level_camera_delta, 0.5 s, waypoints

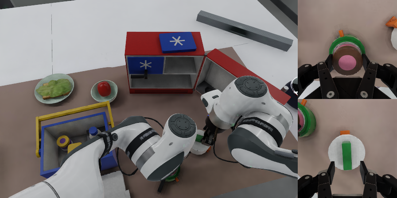R 223 697 295, -6 100 6, 37 -3 93, 50. L 82 760 200, 0 100 -1, 94 1 35, 66. Camera 834, 0 83 55, 100 0 0

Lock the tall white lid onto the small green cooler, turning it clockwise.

R492539503494495494499 L499497499500500500511
